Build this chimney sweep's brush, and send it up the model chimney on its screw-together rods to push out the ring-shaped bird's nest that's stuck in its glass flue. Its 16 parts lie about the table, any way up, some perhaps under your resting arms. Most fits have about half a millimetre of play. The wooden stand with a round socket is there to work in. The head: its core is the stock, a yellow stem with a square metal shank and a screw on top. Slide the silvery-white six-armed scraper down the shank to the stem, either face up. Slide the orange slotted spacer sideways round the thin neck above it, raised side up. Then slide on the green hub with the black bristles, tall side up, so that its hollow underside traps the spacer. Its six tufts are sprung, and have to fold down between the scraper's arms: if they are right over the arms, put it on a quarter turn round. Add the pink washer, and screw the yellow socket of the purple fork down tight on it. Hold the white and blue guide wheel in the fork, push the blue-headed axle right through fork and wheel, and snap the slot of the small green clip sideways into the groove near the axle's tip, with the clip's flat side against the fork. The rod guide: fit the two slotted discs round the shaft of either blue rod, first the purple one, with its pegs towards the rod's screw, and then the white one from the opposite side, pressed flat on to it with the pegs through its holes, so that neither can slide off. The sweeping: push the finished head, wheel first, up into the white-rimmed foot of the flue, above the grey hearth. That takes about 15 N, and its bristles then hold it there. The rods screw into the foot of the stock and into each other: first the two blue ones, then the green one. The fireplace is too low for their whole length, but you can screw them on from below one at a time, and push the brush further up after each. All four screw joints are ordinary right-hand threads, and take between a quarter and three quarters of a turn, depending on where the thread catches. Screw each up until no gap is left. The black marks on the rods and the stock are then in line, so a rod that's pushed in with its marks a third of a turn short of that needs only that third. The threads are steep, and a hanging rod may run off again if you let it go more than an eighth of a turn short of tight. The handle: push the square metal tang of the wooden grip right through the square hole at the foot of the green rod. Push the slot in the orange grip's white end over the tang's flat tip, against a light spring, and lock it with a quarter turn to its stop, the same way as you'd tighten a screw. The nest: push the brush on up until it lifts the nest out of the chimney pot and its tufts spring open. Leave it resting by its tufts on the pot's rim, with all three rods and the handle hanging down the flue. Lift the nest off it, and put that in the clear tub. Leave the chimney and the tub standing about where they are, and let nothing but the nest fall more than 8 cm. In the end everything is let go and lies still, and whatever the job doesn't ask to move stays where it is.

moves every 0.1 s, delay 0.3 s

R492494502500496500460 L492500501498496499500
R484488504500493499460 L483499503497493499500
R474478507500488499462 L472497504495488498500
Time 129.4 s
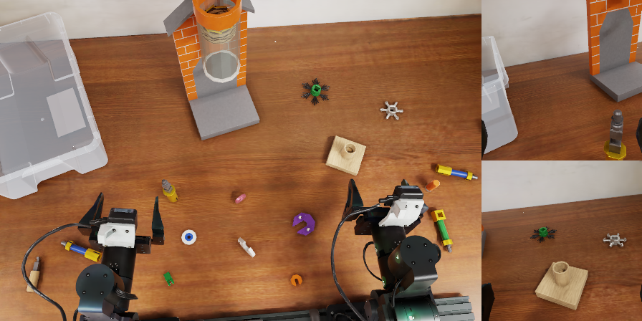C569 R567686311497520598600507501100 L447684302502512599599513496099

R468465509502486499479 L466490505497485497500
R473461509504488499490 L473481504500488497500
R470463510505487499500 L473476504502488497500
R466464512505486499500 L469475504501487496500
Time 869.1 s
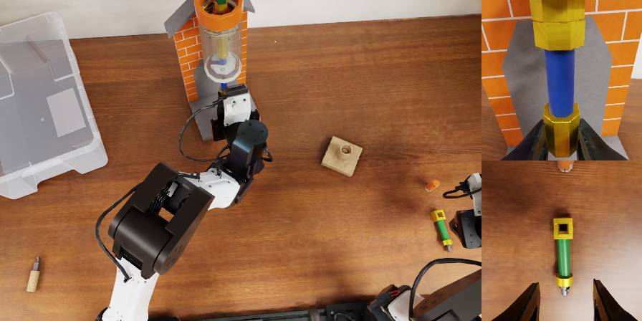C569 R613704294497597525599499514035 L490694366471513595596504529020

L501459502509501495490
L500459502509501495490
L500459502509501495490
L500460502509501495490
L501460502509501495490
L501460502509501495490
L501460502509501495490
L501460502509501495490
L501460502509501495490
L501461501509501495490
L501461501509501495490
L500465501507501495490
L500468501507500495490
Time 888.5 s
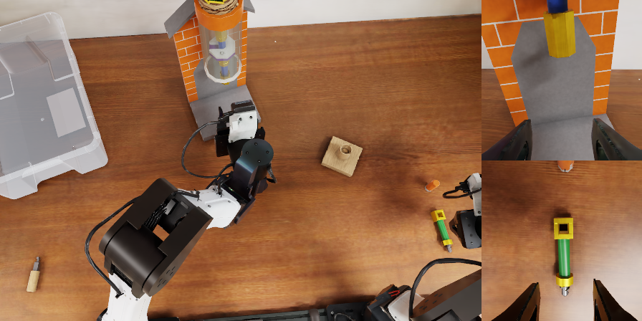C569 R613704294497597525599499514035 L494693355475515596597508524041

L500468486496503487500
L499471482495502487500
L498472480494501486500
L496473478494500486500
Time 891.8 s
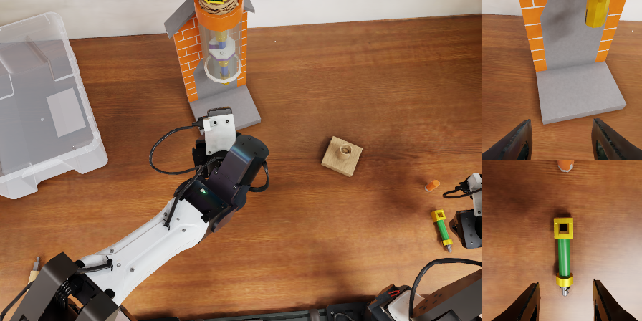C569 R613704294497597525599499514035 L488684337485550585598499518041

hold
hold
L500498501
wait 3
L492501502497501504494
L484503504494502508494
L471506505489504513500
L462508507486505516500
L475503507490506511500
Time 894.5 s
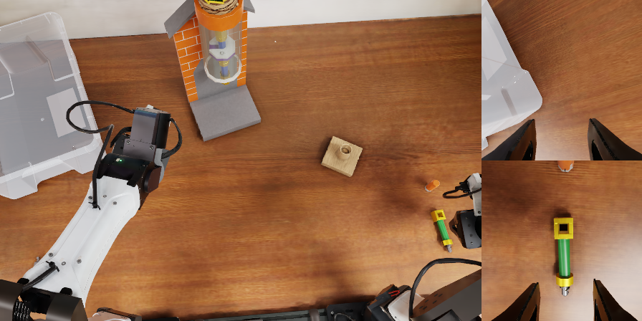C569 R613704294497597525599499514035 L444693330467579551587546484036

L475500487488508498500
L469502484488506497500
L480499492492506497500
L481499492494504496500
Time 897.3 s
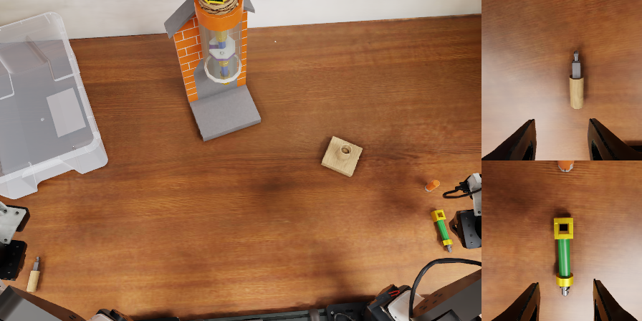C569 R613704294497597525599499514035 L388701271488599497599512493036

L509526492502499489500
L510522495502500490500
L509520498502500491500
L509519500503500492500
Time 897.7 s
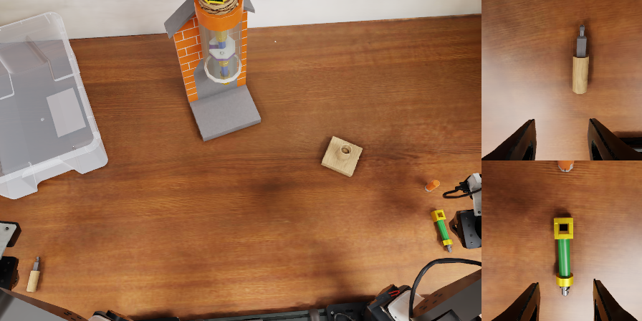C569 R613704294497597525599499514035 L387704265491600498600509496036

L510521500502500492500
L511521500502500492500
L510521500502500492500
L510519500502500492500
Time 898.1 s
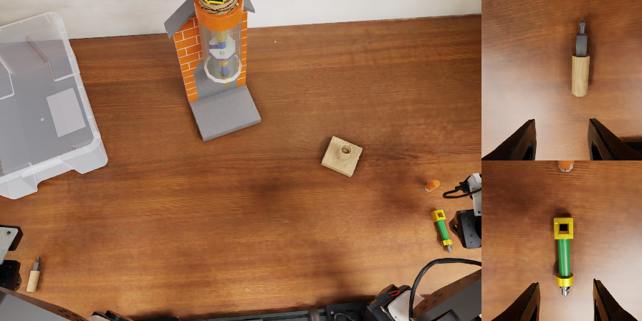C569 R613704294497597525599499514035 L386707264492600498600508496036

L510516500502500492500
L511514500502500492500
L510512500502500492500
L510512500502500492500
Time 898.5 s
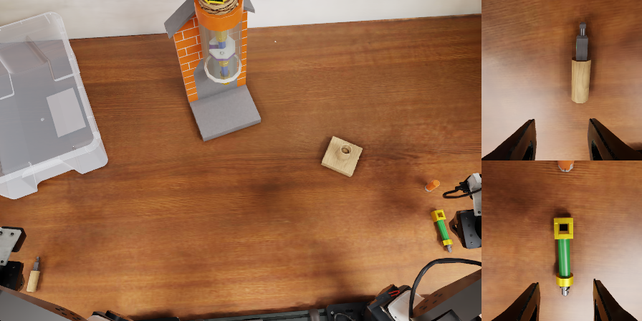C569 R613704294497597525599499514035 L387709264493600498600507496036

L510512500502500493500
L510512500502499493500
L510512500502499493500
L509511500502499493500
L509511500502499493500
L509511500502499493500
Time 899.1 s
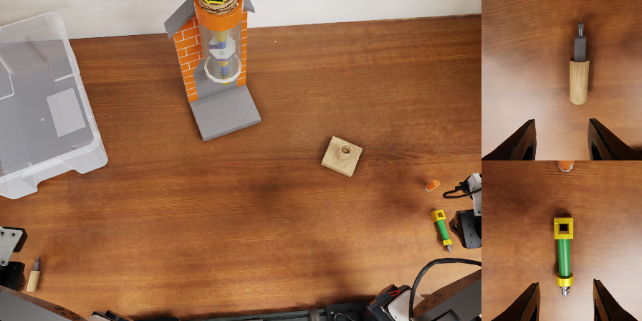C569 R613704294497597525599499514035 L387710264493600498600507496036

L509511500502499493500
L509511500502499493500
L508509500502500494500
L505505501501500496500
L503502501
L502502500
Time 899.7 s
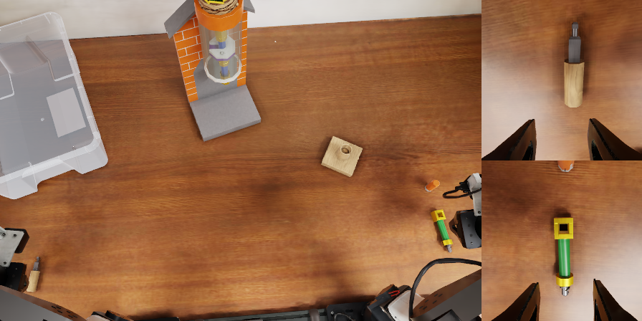C569 R613704294497597525599499514035 L388712264496600499600504497036

L502501500
L502501500
L502501500
L502501500
L502501500
L502501500
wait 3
L502508501
L503515502
L503514501
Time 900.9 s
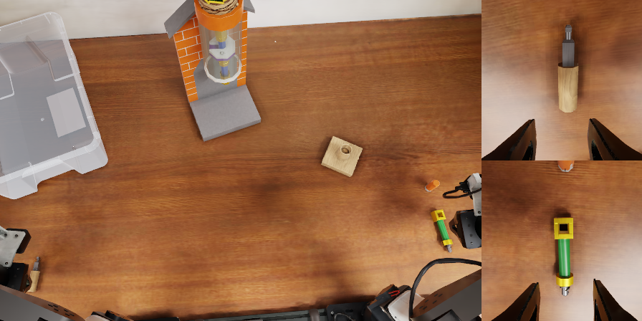C569 R613704294497597525599499514035 L389713264499600500600501497036

L503513502
L501511503
L501511503
L502510503
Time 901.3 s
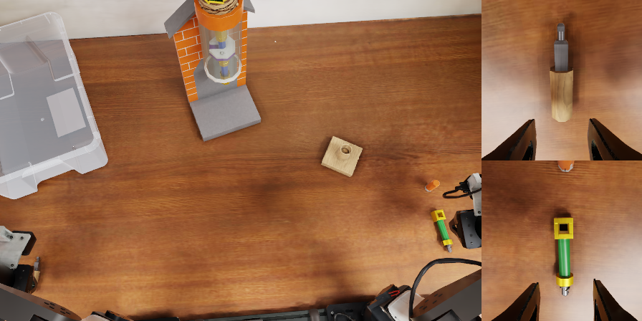C569 R613704294497597525599499514035 L390717263500600500600500497036

L501507503
L501507503
L500508503
L500509503
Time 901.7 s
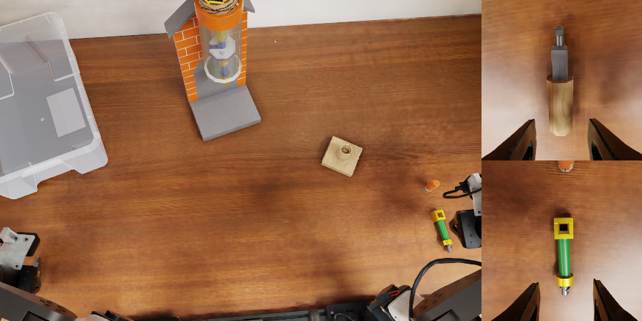C569 R613704294497597525599499514035 L390720264500600500600500497036

L500506502
L500503503
L499501503
L499500503
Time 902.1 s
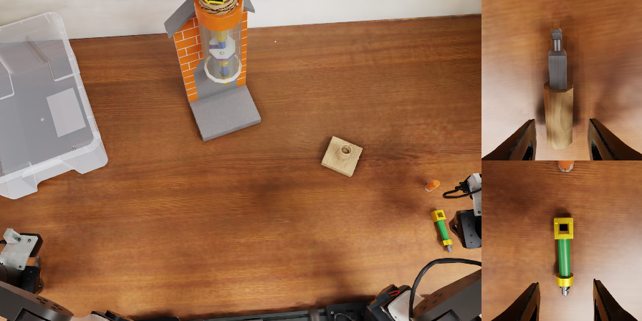C569 R613704294497597525599499514035 L390723264500600500600500496036

L500500503
L499500503
L499500503
L499500503
L499500503
L500500503
L499500502
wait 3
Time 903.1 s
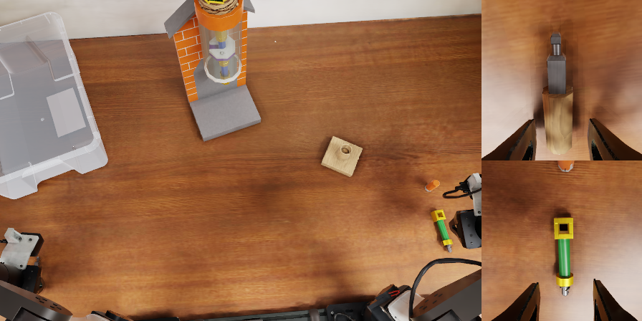C569 R613704294497597525599499514035 L390723264500600500600500496036

L500500501500501500474
L500500501500501500474
L500500500500501500488
L500500500500500500494
L500500500500500500494
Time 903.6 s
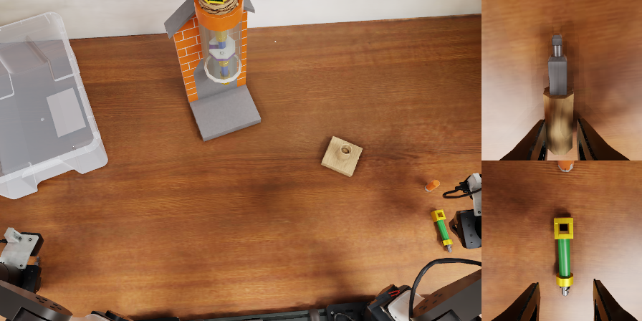C569 R613704294497597525599499514035 L390723264499600500600501497018

L500500500500501500494
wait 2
R500502500500499500495
R500504500500499500495
R500510500
R500514500
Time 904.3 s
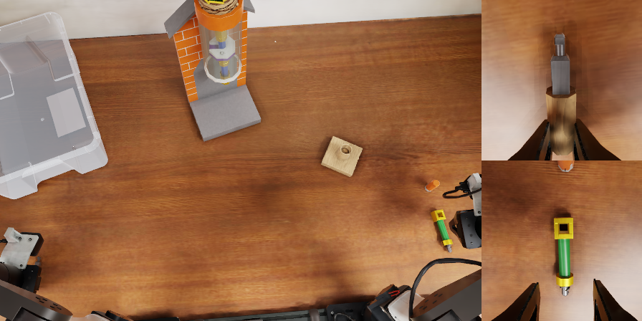C569 R613704294497597525599499514034 L390723264499600500600501497015

R498517499
R497517498
R497513498
R497512499
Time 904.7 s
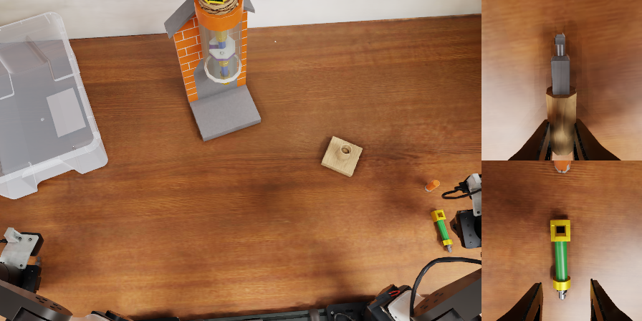C569 R614706295498597526599498514031 L390723264499600500600501497015

R498512499
R498514499
R498513498
R498510498
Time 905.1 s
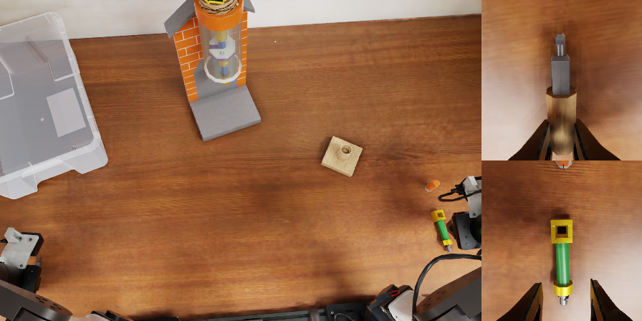C569 R614708295498597526599499514031 L390723264499600500600501496015

R498507499
R498506499
R498506499
R498506499
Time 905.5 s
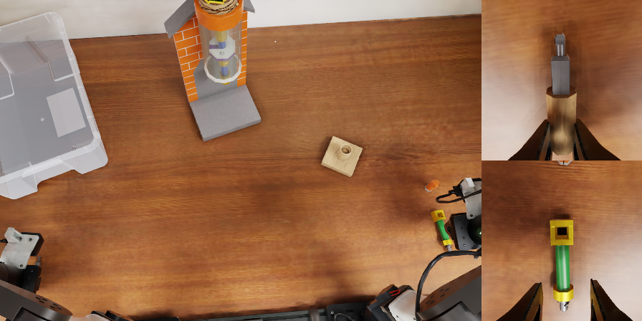C569 R614711295497597526599499514031 L390723264499600500600501496015

R498506499
R498506499
R498504499
R499502499
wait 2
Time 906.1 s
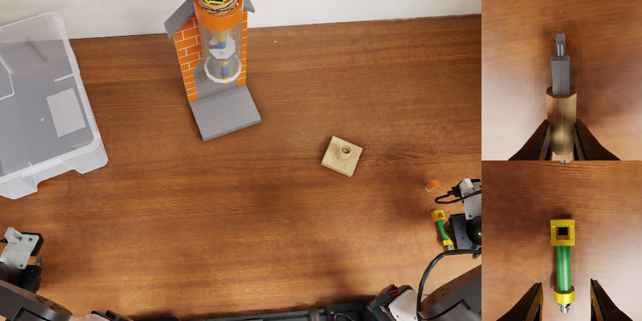C569 R613712294497597525599500515031 L390723264499600500600501496015

R500508501
R499515501
R498514500
R497513499
R500511500
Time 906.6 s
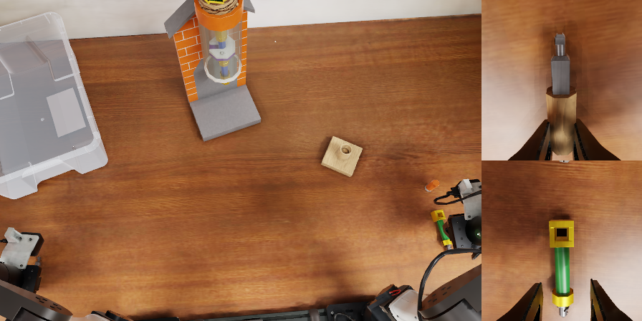C569 R614714295498597526599498515031 L390723264499600500600501496015

R499511500
R498510500
R499507500
R499507500
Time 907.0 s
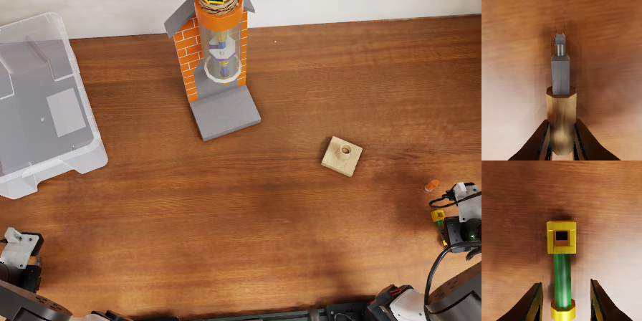C569 R613718295497597525599499515031 L390723264499600500600501496015

R499507500
R499508500
R499506500
R499503500
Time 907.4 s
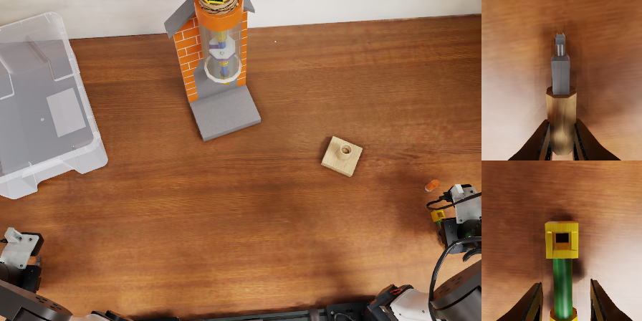C569 R613721295497597525599499515031 L390723264499600500600501496015

hold
hold
hold
R499500500500500500476
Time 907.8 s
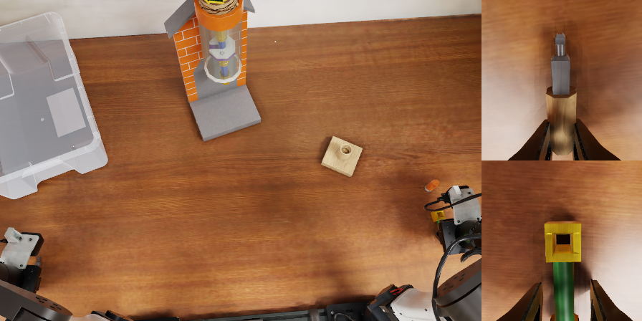C569 R613722294497597525599499515031 L390723264499600500600501496015

R499500501500500500476
R499500501500500500490
R499500501500500500495
R500500501500500500495
R499500501500500500495
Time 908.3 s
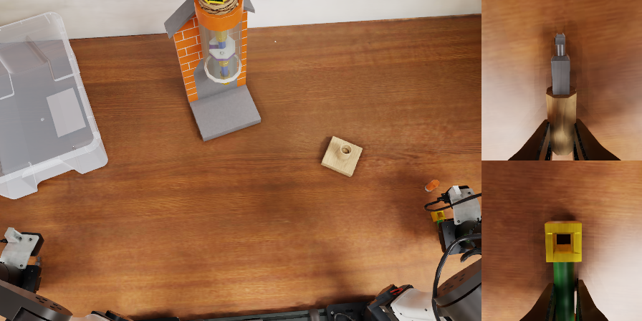C569 R613722294497597525599500515013 L390723264499600500600501496015

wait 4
R499487501 L500487502
R498474501501499501490 L501474503
R490466509504495502490 L502467517503505500490
R488460522509491500490 L495462534508510504490
